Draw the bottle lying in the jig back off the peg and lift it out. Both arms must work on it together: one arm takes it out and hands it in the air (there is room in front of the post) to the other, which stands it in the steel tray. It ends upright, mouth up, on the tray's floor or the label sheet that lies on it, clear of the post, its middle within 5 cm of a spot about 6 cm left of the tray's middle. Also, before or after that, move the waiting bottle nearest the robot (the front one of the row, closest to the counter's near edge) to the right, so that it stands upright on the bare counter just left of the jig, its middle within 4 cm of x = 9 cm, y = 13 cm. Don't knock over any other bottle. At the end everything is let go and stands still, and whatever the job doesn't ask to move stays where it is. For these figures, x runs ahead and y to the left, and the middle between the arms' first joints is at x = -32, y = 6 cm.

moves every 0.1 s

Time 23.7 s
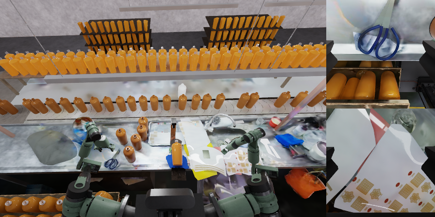C551 R612779377500596526578484561077e643762328 L383778373500600497600500501077e355754340

R498501500e499500501
R492503499499502501500e496501502
R483504499498504503500e490503505
R474506499498504504500e484504508
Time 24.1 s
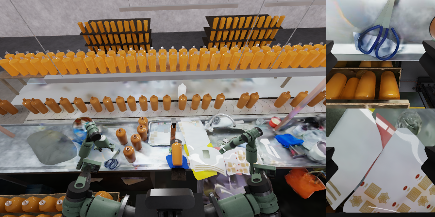C551 R607781377497597525581487558077e640763330 L383778373500600497600500501077e355754340

R467507498497505504500e479505509
R459508497496507504500e473505512
R453507496496507505500e469505514
R448506494496508505500e466504514
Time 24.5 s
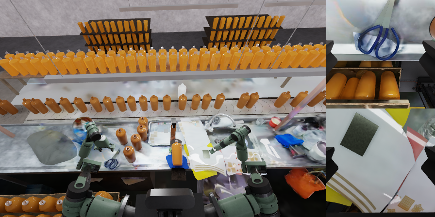C551 R588783376493598520587497549077e628765335 L383778373500600497600500501077e355754340

R444505492496508504500e463502515
R442504490496508504500e459501515
R441502488496509503500e457499514
R440500485496509502500e455496515
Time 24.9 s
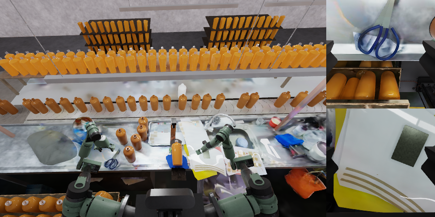C551 R564785371490598515593504535077e611765341 L383778373500600497600500501077e355754340

R442498484497509501500e455494514
R445497482498509500500e455493512
R448497480499508499500e456491510
R452496480501508498500e457490508
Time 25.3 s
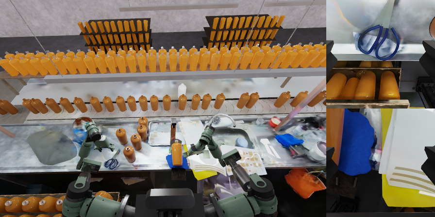C551 R541783364492599514598505521077e592762345 L383778373500600497600500501077e355754340

R456495480502509498500e459489506
R461495480502508498500e462488505
R466495481503507498500e466488503
R471496483504507499500e469489502
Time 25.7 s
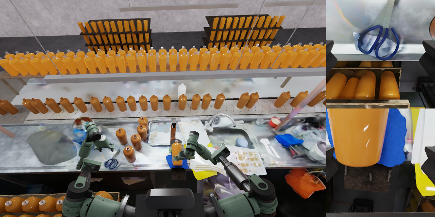C551 R525781355496598518600502508077e577757347 L383778373500600497600500501077e355754340

R476496485504506499500e474490500
R480497487504505498500e477491500
R485498490503504499500e482492500
R490498493502503499500e488495499
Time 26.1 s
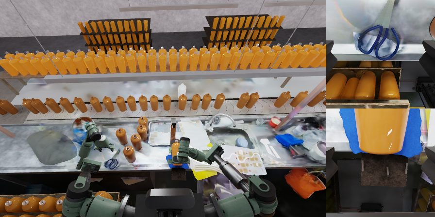C551 R517780350499597523600501501077e568753347 L383778373500600497600500501077e355754340

R495499496e493497499
R499500498e498500500
hold
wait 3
R502510497
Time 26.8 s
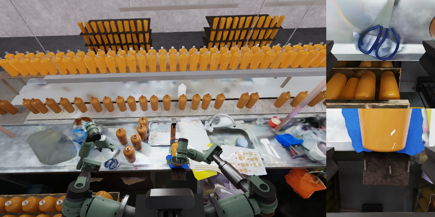C551 R516780350500597524600500500077e567753347 L383778373500600497600500501077e355754340

R503519495498501500500
R504528492496501501500
R504534491495500501500
R504535495495500500500
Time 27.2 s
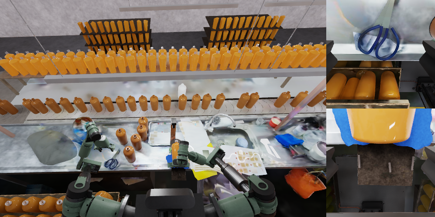C551 R517792347499598519600501500077e573760343 L383778373500600497600500501077e355754340

R503533499496501500500
R502524501497501500500
R501517501
R500508501
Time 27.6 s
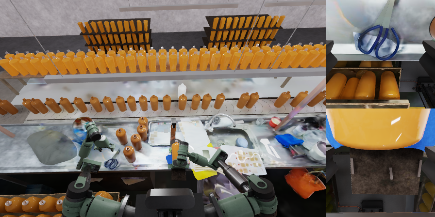C551 R517801347499599515600501499077e578764340 L383778373500600497600500501077e355754340

R501503500
hold
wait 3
R499501503499500500500
R498502506498500499500
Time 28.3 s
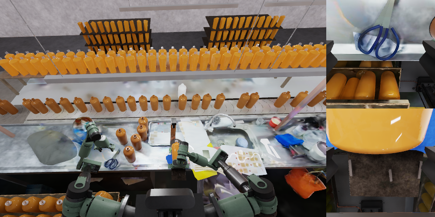C551 R518802348500599514600500499077e579764340 L383778373500600497600500501077e355754340

R499502508
R499501508
R500501507
R500501507
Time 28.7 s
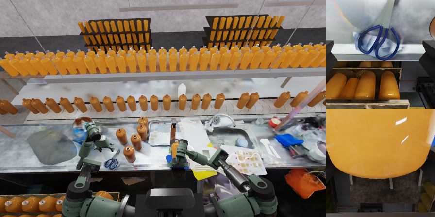C551 R517802351501599513600500499077e579763342 L383778373500600497600500501077e355754340

R500501508
R500501508
R500501508
R500501507
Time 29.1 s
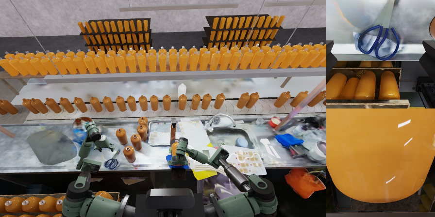C551 R517803354501599513600500499077e580762343 L383778373500600497600500501077e355754340

R500500506
R500500505e499503497
R500500503500500500460e498503496
R500500500500500500460
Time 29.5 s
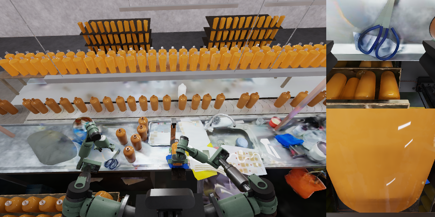C551 R517802357500599514600500499073e580762343 L383778373500600497600500501077e355754340

R500500500500500500460
R500500500500500500460
R500501500500500500460
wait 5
R500498495 L500493502502504497483
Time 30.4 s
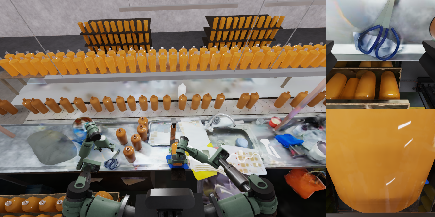C551 R517802356500599514600500498072e580763342 L383777373501600497600499500075e354753340

R500496490 L501485503504507495483
R500496486 L501476506506511491488e473481499
R500497483 L502470507508514489500e463476497
R498492484502498501490 L500465508509515488500
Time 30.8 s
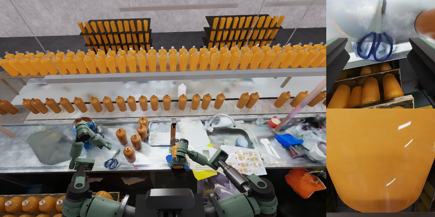C551 R518801350500599514600500499072e578764341 L383767376514599505597487481058e344747339

R497487485503497502490 L501463508509517487500
R492477494508495504490 L508461508510517486500e476480497
R487468504513493506490 L513461507510517487500e479480498
R479471514517491508490 L527464504509516490500
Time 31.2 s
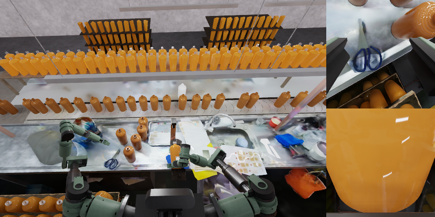C551 R513791349492596527600506508072e575761342 L388751379535593513585474455058e338740340

R473479520518490509490 L542466502509515493500
R468485524519489509490 L552472499508513496500
R466488528520489509490 L555477497507510499500
R468491527520488509490 L557483496505507501500e530482530
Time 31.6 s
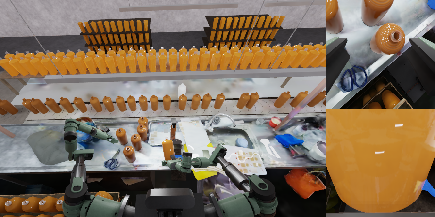C551 R500786359473583550595514527072e579759346 L409740378541590516576476439058e349734351

R470493526521489509490e523511496 L557486495505506502500e535481530
R474495524521489509490e530517490 L557488494505505504500
R478497520520489510490 L558489494504504504500
R483500517520489510490 L558490494504504504500
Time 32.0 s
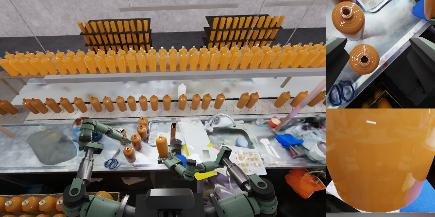C551 R489784368453560565587516547072e592764344 L433736376538591518573483433058e366726363

R486499516520489509490e548517484 L558491494504504504500
R490499514520488509490e551519476 L558491494504504504500
R492501512520489510490 L558490493504503505500
R494503511520489509490 L558490493504503505500
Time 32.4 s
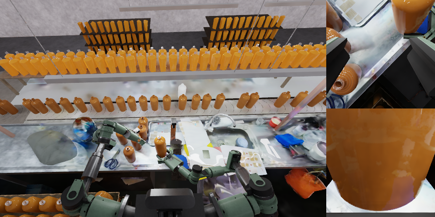C551 R484784374435531569575512565072e611770337 L457732373532592522570492429058e389717370

R494502510520489508490e540512472 L558490493504504504500
R495501508517491506490e530516466 L552492494503503503500
R498503505513493505490 L546493495503502503500e547485498
R498501504510495504490 L532495496502502503500e535489497
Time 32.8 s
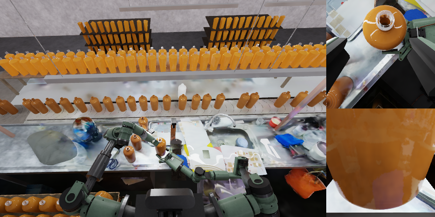C551 R482784378425510565566502575072e623774327 L478729371529593524568498426058e408710371

R498500503507496503490e507512474 L522496496502502502500
R498500501503498502490e503510478 L511498499
R500500500 L504499500
hold
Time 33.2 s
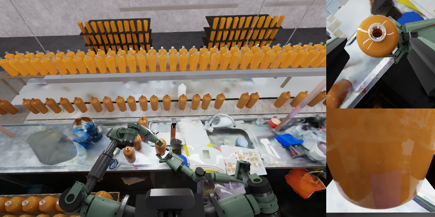C551 R482785378423505564564501577072e624776321 L482729370528593525567500426058e413708371

hold
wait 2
L502508503
L505516506
L507522508
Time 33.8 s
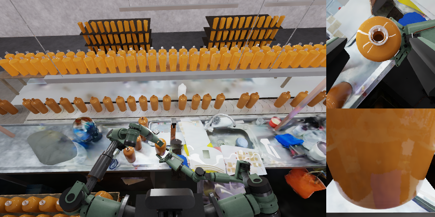C551 R481784378423505564564501577072e624776321 L483733372528592526567500425059e412711370

L507524508
L506522506
L505519505
L504515504
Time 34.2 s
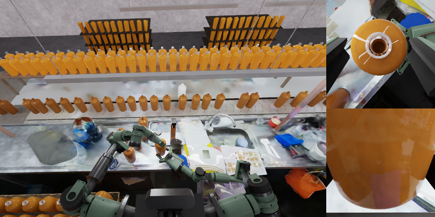C551 R481784378423505564564501577072e624776321 L486741375528593525567500426059e411717369

L503512503
L502506502499499500460
L500502500499499500460
L500500500500500500460
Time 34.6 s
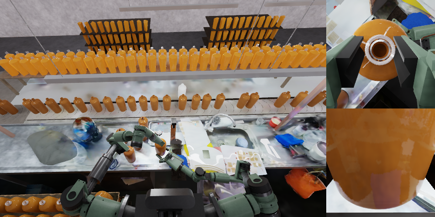C551 R482784378423505564564501577072e624776321 L487743376528593525567500426026e410718369

L500500500500500500471
L500500500500500500479
L500500500500500500480
L500500500500500500480
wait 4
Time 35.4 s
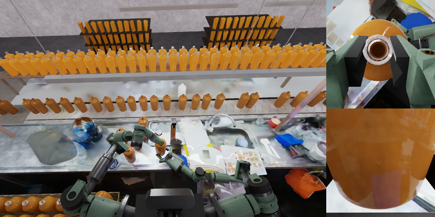C551 R482784378423505564564501577072e624776321 L487743376528593525567499426021e410718369

R500501500500500499514
R500501500500500500505
R504500497e503507482
R507500494e507508477
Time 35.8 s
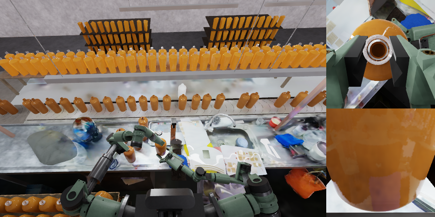C551 R482784378423505564564500577075e626777318 L487743375529593525568499426021e410718369

R513501489 L500500508
R519503484 L499500517
R526500480 L497499531
R530499479e530500467 L496498543
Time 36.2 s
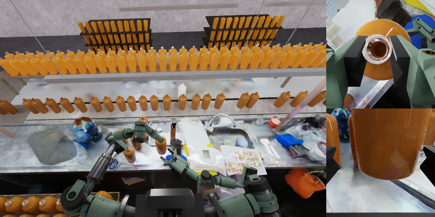C551 R491782371423504563564500577075e634778310 L486744384527593524567500426021e407717369

R535497480e534497465 L496498554
R539496483 L498498557
R534496486 L496498559
R530497489 L497499559
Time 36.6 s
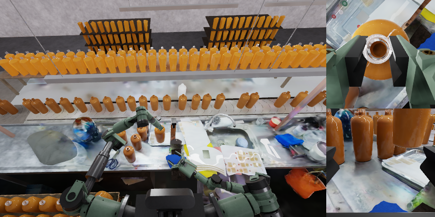C551 R505780364423504564564500577075e647775299 L485744408527593524567500425021e403713371

R522498492 L498505555
R516499494e514495484 L498510551
R508501497e506499486 L499523537
R502502499 L500533524
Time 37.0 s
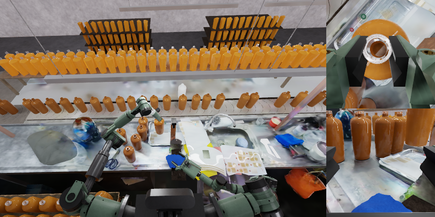C551 R510779362423504564564500577075e652773294 L483750427527593525568500426020e403711372

L500538511
L500539502
L500529500
L500520499
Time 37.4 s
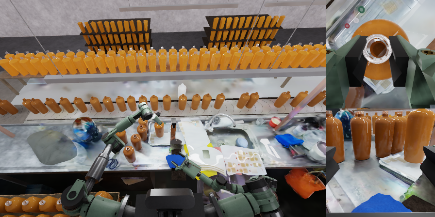C551 R510779362423504564564500577075e652773294 L483765429527593524568500427020e402719370

Re499502493 L501508500e501510497
Re499502493 L501502500
hold
hold
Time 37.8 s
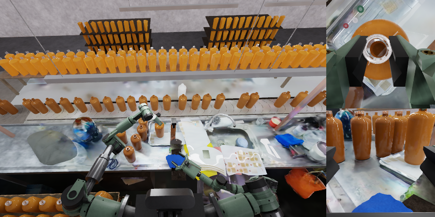C551 R510780362423504564564500577075e652773292 L483766428527593524568500426020e403721369

hold
hold
L500501500
L500502500
L500503500
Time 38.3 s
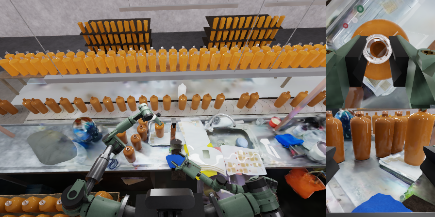C551 R510779362423504564564500577075e652773292 L483767429527593524568499426020e403721369

L500503500
L500502500
L500502500
L500502500
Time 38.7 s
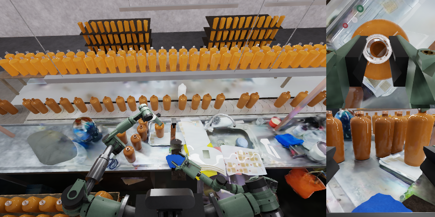C551 R510779362423504564564500577075e652773292 L483768429527593524568499427020e402722369

L500503500
L500503500
L500503500
L500503500
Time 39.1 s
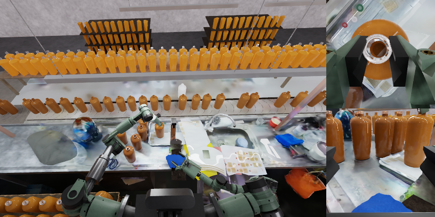C551 R510779362423504564564500577075e652773292 L483769429527593525568499427020e402722368

L500502500
L500503500
L500503500
L500503500
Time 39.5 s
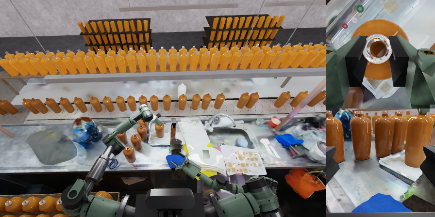C551 R510779362423504564564500577075e652773292 L483769429528593525568500427020e402722368

L500503500
L500500500
L500500500
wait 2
L500500500500500500540
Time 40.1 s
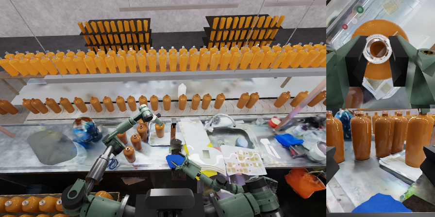C551 R510779362423504564564500577075e652773292 L483769429528593525568500426021e402723368

L500499500500500500540
L500500500500500500537
L500500500500500500518
hold
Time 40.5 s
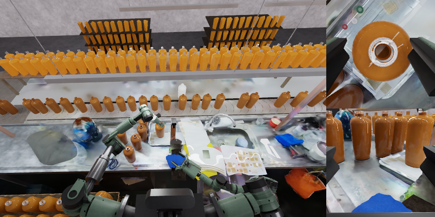C551 R510779362423504564564500577075e652773292 L483769429528593525568500426059e402722368

hold
hold
L498488497
L496477495
L488466487499501501500
